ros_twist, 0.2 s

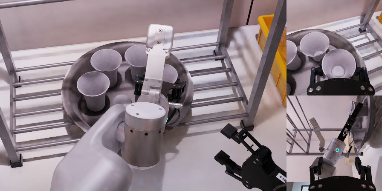R 467 -125 183, 82 57 1, 0 0 -100, 69. L 686 -66 108, 82 -29 -50, -34 -94 0, 58. Camera 116 76 782, 62 -12 -78, -18 -98 0

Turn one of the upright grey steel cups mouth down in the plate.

right_twist: {linear: {x: 0.000, y: 0.000, z: 0.000}, angular: {x: 0.00, y: 0.00, z: 0.00}}
right_gripper: {position: 0.069}
left_twist: {linear: {x: -0.037, y: 0.009, z: 0.051}, angular: {x: -0.19, y: 0.01, z: 0.05}}
left_gripper: {position: 0.017}
